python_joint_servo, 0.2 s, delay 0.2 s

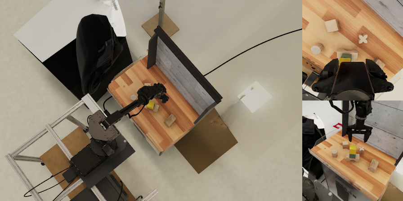R joints 1 3 26 0 60 -37, 285 7 119, 0 0 -100, 61 -80 0, 55. Camera 78 -206 1432, 14 17 -98, 77 -64 0
arm.servo_j([0.017, 0.048, 0.461, 0.007, 1.048, -0.641])
arm.gripper.move(0.055)

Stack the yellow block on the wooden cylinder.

arm.servo_j([0.035, 0.009, 0.603, 0.003, 0.949, -0.628])
arm.gripper.move(0.056)
